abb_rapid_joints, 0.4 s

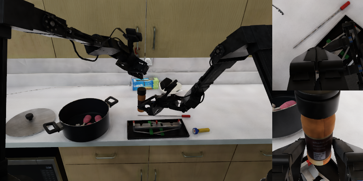R joints 19 42 17 -51 -49 24, 493 -5 151, 54 78 -31, 82 -57 1, 37. L joints -25 19 1 -29 28 39, 500 0 290, 49 -50 -71, -70 -71 2, 0. Camera -189 44 591, 88 -3 -47, -3 -100 0
T_ROB_R: MoveAbsJ [19.5,41.6,17.1,-50.6,-49.1,24.2], vmax, fine, tool0;
T_ROB_R: g_MoveTo 37.3;
T_ROB_L: MoveAbsJ [-24.8,18.9,1.0,-29.3,28.3,39.3], vmax, fine, tool0;
T_ROB_L: g_MoveTo 0.0;

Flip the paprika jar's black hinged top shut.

T_ROB_R: MoveAbsJ [19.7,41.6,17.1,-50.6,-49.2,24.4], vmax, fine, tool0;
T_ROB_R: g_MoveTo 0.0;
T_ROB_L: MoveAbsJ [-25.3,20.5,3.2,-31.4,25.3,42.5], vmax, fine, tool0;
